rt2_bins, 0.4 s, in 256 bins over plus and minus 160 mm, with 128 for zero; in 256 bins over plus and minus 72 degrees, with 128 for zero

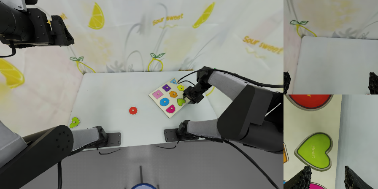R 202 -311 61, 1 -1 -100, -82 -57 0, 41. L 271 277 419, 70 0 -71, 3 -100 2, 94. Camera -32 30 586, 49 -6 -87, -7 -100 3

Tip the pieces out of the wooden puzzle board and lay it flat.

0 126 128 113 129 129 126 145 128 128 128 128 128 128 0
